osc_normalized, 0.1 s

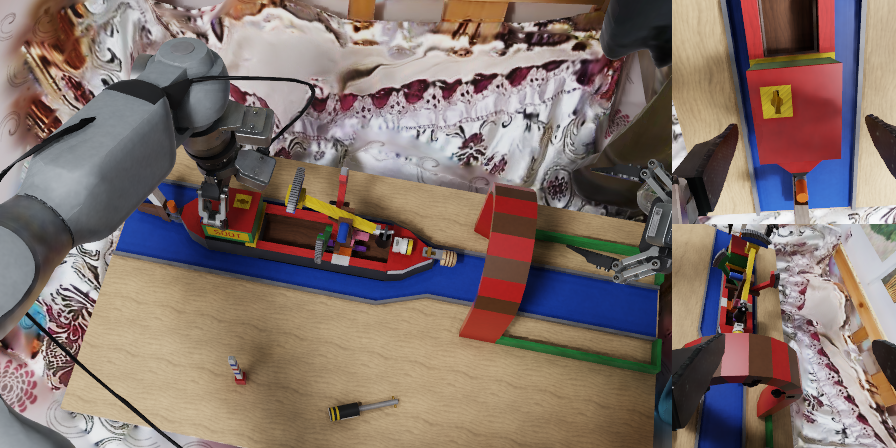R 492 -212 470, 47 73 -50, 87 -26 43, 91. L 595 226 246, -1 -2 -100, -98 17 1, 81. Camera 106 59 1290, 40 1 -92, 3 -100 0

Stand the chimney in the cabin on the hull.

[0.000, 0.000, 0.000, 0.000, 0.000, 0.000, -0.82, -0.086, -0.035, 0.087, -0.070, 0.005, 0.030, -0.61]
